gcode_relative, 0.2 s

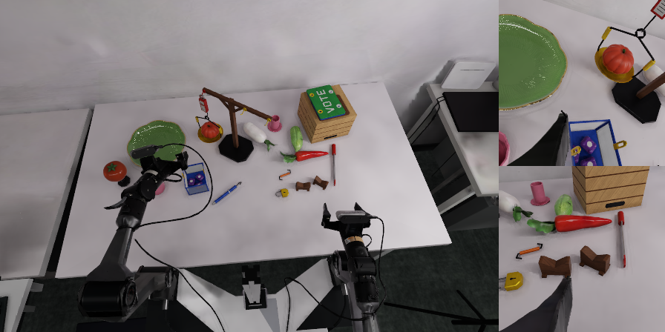R 171 -308 132, 93 -5 -36, -7 -100 -3, 99. L 353 243 231, 81 -20 -56, -1 -95 32, 98. Camera -148 1 1034, 49 -1 -87, -7 -100 -3

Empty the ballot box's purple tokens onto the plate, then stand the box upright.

T2 G91 G1 X-16.7 Y-19.3 Z6.1 A-2.9 B-3.1 C-1.6 S99.4
